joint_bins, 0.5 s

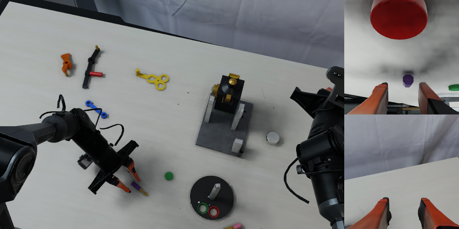R joints 14 92 -74 -49 35 61, 462 -281 292, 81 -27 -53, -32 -95 1, 32. L joints 2 117 -53 -50 62 -34, 242 126 26, -29 -63 -71, 91 -41 -1, 31. Camera 68 -32 895, 41 10 -91, 25 -97 0

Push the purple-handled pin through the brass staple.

128 128 128 128 128 128 83 123 131 131 122 122 132 78
